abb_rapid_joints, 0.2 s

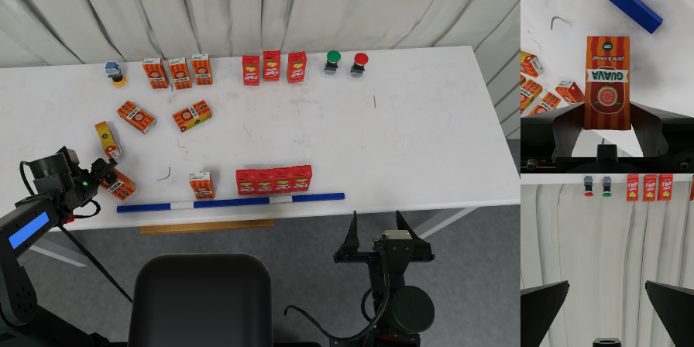R joints -12 12 3 4 -12 -1, 253 -269 261, 100 -1 -8, 1 100 0, 79. L joints 17 107 52 -1 13 -23, 417 330 96, 61 -7 -79, -45 79 -41, 47. Camera 61 -48 927, 39 -1 -92, -2 -100 0
T_ROB_R: MoveAbsJ [-12.2,11.9,3.0,4.4,-12.3,-0.8], vmax, fine, tool0;
T_ROB_R: g_MoveTo 78.9;
T_ROB_L: MoveAbsJ [17.4,106.5,52.4,-0.6,13.3,-23.1], vmax, fine, tool0;
T_ROB_L: g_MoveTo 47.5;

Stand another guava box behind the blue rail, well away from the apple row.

T_ROB_R: g_MoveTo 79.6;
T_ROB_L: MoveAbsJ [18.7,103.2,47.5,7.2,13.1,-7.6], vmax, fine, tool0;
T_ROB_L: g_MoveTo 30.2;
